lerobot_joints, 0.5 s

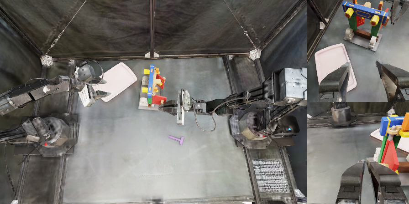R joints -14 10 54 -9 -52 4, 87 -26 108, 12 96 -24, 99 -12 0, 0. L joints 37 -40 53 -25 30 34, 149 200 202, 25 -72 -64, -94 -33 0, 50. Camera -171 24 869, 35 -2 -94, -4 -100 1
{"right_j1.pos": -13.8, "right_j2.pos": 10.2, "right_j3.pos": 54.4, "right_j4.pos": -9.1, "right_j5.pos": -51.8, "right_j6.pos": 4.2, "right_grip.pos": 0, "left_j1.pos": 37.4, "left_j2.pos": -39.6, "left_j3.pos": 53.2, "left_j4.pos": -25.3, "left_j5.pos": 29.7, "left_j6.pos": 33.9, "left_grip.pos": 80}

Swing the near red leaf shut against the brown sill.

{"right_j1.pos": -24.9, "right_j2.pos": 10.4, "right_j3.pos": 56.9, "right_j4.pos": -22.0, "right_j5.pos": -55.0, "right_j6.pos": 9.4, "right_grip.pos": 0, "left_j1.pos": 37.4, "left_j2.pos": -39.6, "left_j3.pos": 53.2, "left_j4.pos": -25.3, "left_j5.pos": 29.7, "left_j6.pos": 33.9, "left_grip.pos": 81}
